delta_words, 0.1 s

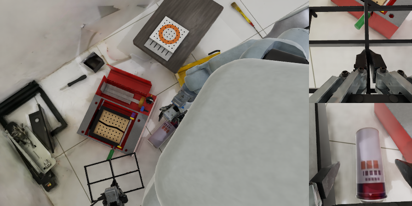R 54 1094 114, -35 78 -51, -72 13 69, 90. L -163 1061 -110, -17 78 60, 96 1 26, 6. Camera 1200, 0 98 20, 100 0 0

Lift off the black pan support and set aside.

R right 0 tipaway 0 close 1 L right 18 down 10 near 71 tipnear 1 ccw 11 tipright 1 close 6
